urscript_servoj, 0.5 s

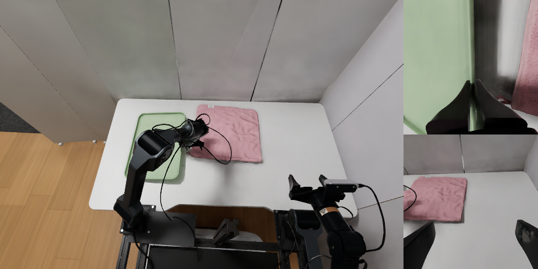R joints 2 0 -28 2 60 0, 112 -295 272, 89 6 -45, 5 -100 -4, 100. L joints -37 122 -76 27 61 -51, 333 160 46, 11 40 -91, -2 -91 -40, 6. Camera -124 48 953, 50 2 -87, 4 -100 0
servoj([0.0271, 0.0033, -0.4970, 0.0334, 1.0539, -0.0042]) # right
rq_move(0) # right
servoj([-0.6389, 2.1358, -1.3326, 0.4722, 1.0637, -0.8886]) # left
rq_move(239) # left

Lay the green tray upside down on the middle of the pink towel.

servoj([-0.6468, 2.1096, -1.3340, 0.4502, 1.0768, -0.8619]) # left
rq_move(255) # left
